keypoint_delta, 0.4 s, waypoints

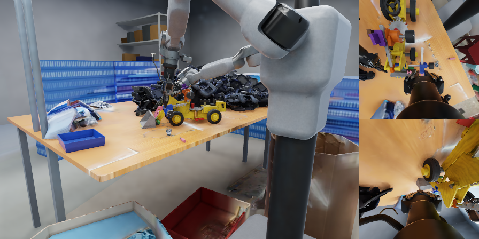R -137 224 1229, -71 53 -46, 40 -24 -89, 0. L -68 183 1054, -14 99 -4, 26 0 -97, 20. Camera 295, 0 23 97, 100 0 0

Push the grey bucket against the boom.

R486505495505506502505506502 L500500500495500519505500481
